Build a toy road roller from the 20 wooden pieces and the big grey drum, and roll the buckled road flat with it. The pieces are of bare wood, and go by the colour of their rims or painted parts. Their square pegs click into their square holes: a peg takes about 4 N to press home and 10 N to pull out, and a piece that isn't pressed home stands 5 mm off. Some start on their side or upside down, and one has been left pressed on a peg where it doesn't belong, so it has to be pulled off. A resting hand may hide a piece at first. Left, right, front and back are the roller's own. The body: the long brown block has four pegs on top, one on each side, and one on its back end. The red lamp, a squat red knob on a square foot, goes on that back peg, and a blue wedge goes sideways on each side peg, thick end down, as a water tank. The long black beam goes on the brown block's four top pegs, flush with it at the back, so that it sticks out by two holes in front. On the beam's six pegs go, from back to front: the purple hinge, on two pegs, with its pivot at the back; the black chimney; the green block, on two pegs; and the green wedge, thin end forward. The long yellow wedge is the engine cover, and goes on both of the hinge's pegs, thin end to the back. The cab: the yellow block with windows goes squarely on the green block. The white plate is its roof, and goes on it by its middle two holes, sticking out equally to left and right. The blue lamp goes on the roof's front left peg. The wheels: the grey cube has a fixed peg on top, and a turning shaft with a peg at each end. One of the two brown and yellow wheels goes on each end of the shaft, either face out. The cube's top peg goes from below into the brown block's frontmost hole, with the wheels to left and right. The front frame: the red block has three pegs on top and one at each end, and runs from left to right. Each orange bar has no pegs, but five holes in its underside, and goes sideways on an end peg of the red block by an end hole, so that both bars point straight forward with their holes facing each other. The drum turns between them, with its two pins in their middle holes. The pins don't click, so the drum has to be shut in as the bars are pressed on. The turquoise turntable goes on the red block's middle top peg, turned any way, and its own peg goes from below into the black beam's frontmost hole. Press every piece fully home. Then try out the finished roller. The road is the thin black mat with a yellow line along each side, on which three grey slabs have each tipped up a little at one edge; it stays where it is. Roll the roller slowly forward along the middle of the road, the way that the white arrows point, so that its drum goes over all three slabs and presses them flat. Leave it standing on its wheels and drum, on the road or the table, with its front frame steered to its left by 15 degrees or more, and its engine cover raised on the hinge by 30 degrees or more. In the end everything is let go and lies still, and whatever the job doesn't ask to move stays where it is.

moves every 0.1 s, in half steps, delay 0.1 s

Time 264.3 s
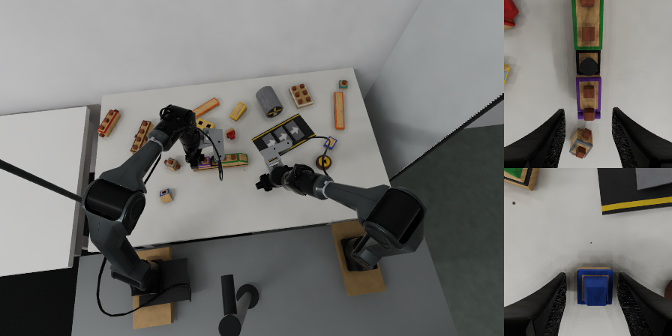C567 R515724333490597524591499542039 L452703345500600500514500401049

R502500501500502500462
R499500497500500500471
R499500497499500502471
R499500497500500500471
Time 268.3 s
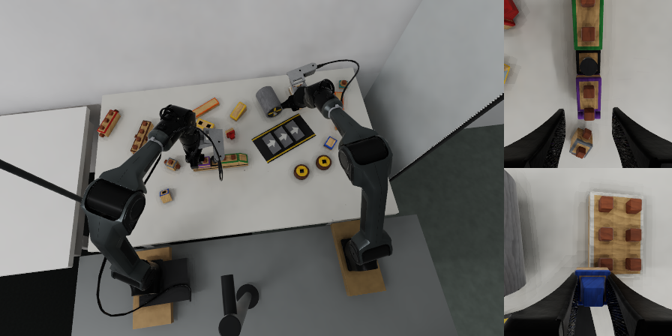C567 R538718405502593537593485533031 L452703345500600500514500401049

R506468528512502503490
R505466522512502503490
R504468519509502504490
R505468518509502504490
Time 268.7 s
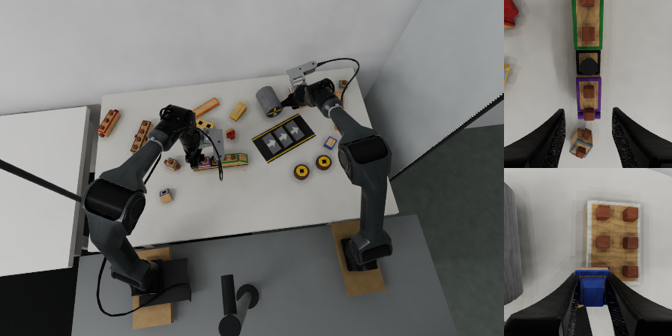C567 R538718406501592539593485533031 L452703345500600500514500401049

R506468516509502504490
R506468516508502503490
R503470514508502503490
R499472512508500503490
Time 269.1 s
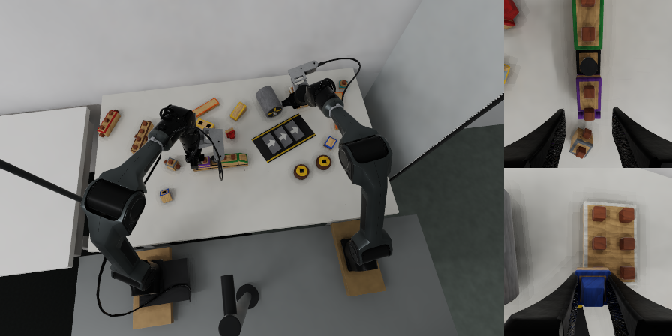C567 R539718407501592539594485532031 L452703345500600500514500401049

R497476508506500502490
R496478507
R497480505
R498484503
